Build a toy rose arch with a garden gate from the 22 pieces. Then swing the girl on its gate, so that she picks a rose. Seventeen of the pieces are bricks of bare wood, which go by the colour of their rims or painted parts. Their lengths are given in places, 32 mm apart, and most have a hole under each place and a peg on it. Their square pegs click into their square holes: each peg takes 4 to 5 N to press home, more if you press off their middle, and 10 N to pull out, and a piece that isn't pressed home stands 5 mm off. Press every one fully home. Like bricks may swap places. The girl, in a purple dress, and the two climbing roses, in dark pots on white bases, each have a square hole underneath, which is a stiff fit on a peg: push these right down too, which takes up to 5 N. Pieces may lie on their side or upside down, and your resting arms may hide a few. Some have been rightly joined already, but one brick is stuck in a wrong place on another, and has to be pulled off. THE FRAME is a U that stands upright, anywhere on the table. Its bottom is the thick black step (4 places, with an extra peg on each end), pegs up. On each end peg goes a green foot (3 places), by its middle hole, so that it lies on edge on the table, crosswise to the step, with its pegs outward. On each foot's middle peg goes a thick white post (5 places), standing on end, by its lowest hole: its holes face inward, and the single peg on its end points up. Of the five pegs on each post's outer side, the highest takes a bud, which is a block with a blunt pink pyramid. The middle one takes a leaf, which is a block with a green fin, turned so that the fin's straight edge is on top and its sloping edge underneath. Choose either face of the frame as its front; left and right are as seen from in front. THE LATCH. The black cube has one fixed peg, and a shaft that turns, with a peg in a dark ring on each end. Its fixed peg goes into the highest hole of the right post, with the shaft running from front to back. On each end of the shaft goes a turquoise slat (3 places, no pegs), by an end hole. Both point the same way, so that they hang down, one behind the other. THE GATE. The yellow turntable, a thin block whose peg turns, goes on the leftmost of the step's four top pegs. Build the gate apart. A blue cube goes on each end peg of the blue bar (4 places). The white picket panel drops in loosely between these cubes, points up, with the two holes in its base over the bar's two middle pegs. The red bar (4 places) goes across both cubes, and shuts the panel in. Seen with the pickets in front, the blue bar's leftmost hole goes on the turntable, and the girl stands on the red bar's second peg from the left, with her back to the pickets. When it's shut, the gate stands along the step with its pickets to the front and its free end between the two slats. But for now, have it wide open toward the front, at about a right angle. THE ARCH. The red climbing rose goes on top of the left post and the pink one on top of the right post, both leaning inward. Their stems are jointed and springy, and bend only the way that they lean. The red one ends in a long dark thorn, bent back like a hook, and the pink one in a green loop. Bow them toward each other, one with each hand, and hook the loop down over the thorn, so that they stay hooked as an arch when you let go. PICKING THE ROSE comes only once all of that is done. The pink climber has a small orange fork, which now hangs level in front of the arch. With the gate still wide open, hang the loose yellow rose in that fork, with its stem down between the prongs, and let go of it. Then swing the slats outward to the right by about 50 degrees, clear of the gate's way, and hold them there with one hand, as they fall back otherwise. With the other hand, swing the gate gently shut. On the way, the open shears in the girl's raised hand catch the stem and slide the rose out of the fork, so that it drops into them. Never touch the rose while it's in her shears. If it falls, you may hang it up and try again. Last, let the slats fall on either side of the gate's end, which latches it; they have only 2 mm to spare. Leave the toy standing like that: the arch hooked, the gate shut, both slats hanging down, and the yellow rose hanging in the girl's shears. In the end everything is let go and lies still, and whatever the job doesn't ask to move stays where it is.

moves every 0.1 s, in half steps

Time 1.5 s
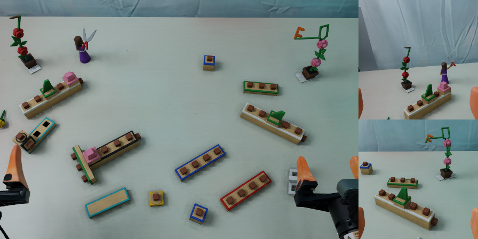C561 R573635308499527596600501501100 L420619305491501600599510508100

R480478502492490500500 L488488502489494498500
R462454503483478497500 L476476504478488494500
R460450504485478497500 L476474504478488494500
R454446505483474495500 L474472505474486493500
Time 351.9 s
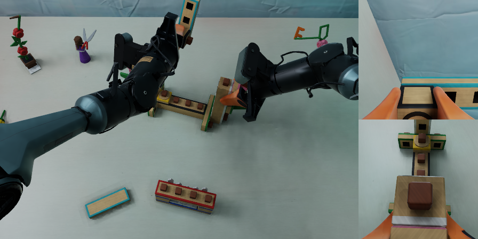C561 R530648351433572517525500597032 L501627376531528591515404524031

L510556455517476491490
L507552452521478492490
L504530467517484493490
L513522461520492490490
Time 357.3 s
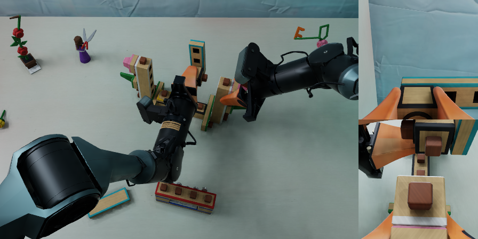C561 R530648351433572518525500597032 L509643364527499596484401503031

L484486511489502465490
L491490506489504463490
L491492504489504463490
L491490504489502463490
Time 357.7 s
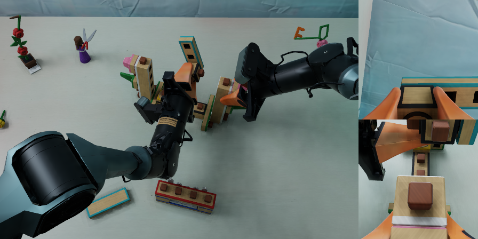C561 R530648351433572518525500597032 L508643365527499596465407509031

L489490504489502463490
L493490503493502475490
L492490501497502486490
L494490501
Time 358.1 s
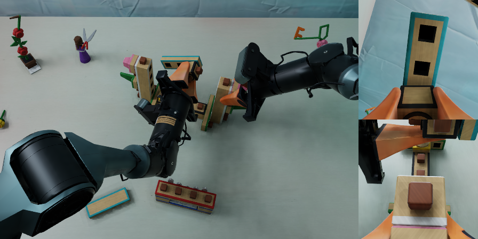C561 R530648351433572518525500597032 L508643365527500596454412513031

L496490499
L496490501
L494490501
L494490501
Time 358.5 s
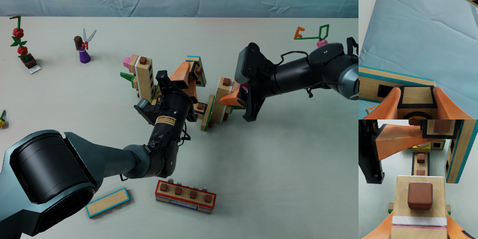C561 R530648351433572518525500597032 L508643365527500596454412513031

L494490501
L496490499
L496490499
L498490498504498509490
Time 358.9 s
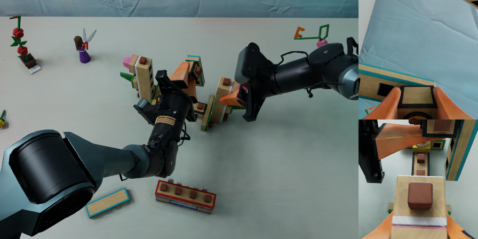C561 R530648351433572518525500597032 L508643365527500596454412513031

L499492496506498521490
L503492495510498531490
L503490493511498535490
L503490493511496537490
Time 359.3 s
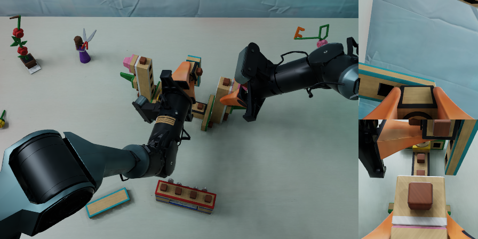C561 R530648351433572518525500597032 L507643365527500596469405508031

L505490493511496537490
L512492488510498531490
L517494483509498525490
L514492487507498513490
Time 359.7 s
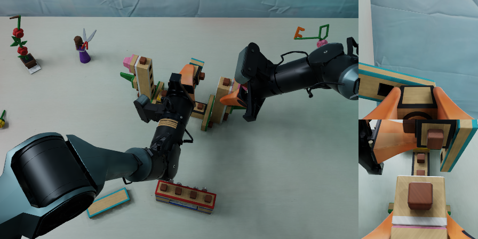C561 R530648351433572518525500597032 L508643364527500596485401504031

L514492487506498511490
L512494488506498511490
L512498488507498513490
L514500487507498513490
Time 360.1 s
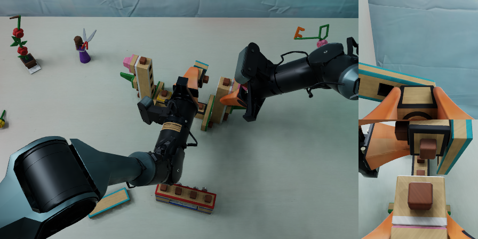C561 R530648351433572518525500597032 L510642362527500596491400502031

L514500487507498513490
L514502487507498513490
L509500492504498509490
L505500495503498506490
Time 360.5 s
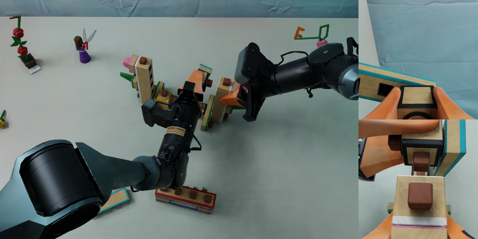C561 R530648351433572518525500597032 L512643360527499596497400500031

hold
hold
hold
L508498499
L516498497
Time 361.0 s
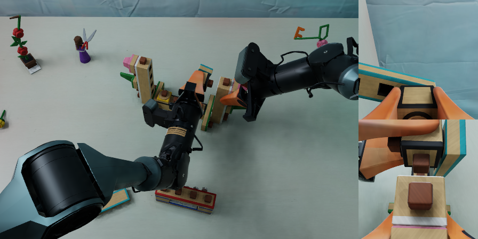C561 R530648351433572518525500597032 L513642360527499596498400499031

L513498495
L509500496
L507502497
L510502498
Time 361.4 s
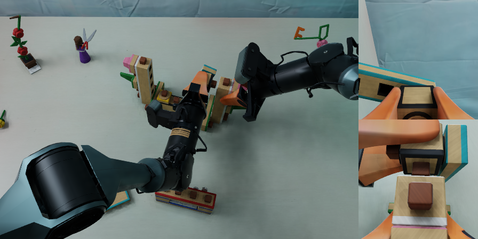C561 R530648351433572518525500597032 L514642359527498596498400499031

L508504499
L508506499
L504504497
L501500494
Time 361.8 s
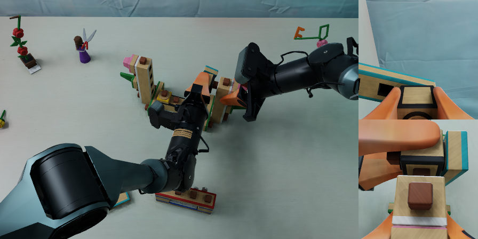C561 R530648351433572518525500597032 L515643359526498596498400499031

L501496496
L503492495
L504494499
L505494503
